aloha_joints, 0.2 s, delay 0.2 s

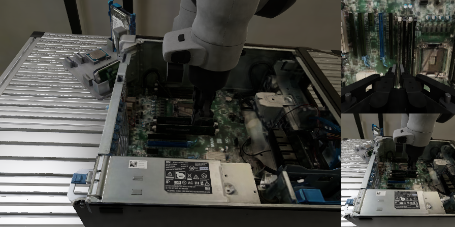R joints 40 4 -14 -155 2 160 41, 369 171 86, 1 0 -100, -88 -47 -1, 6. Camera 722 256 465, -64 -27 -72, -46 88 8
[0.690, 0.078, -0.243, -2.712, 0.030, 2.793, 0.718, 0.07]

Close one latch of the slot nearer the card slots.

[0.722, 0.076, -0.230, -2.734, 0.062, 2.806, 0.732, 0.54]
